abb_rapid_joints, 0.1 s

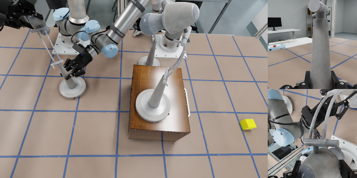R joints 56 -98 90 -42 -78 -54, 299 -358 393, -42 51 -75, 12 -79 -60, 67. L joints -145 -125 -97 -146 -105 178, 404 -300 140, 77 -63 -14, -63 -77 -1, 35. Camera 869 26 825, -50 6 -87, 1 100 7
T_ROB_R: MoveAbsJ [55.9,-98.5,90.2,-41.9,-78.3,-54.4], vmax, fine, tool0;
T_ROB_R: g_MoveTo 66.9;
T_ROB_L: MoveAbsJ [-144.5,-124.6,-96.8,-146.5,-104.8,178.1], vmax, fine, tool0;
T_ROB_L: g_MoveTo 35.3;

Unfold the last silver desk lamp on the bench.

T_ROB_R: MoveAbsJ [60.0,-95.1,85.7,-40.3,-78.6,-46.6], vmax, fine, tool0;
T_ROB_R: g_MoveTo 26.6;
T_ROB_L: g_MoveTo 0.4;
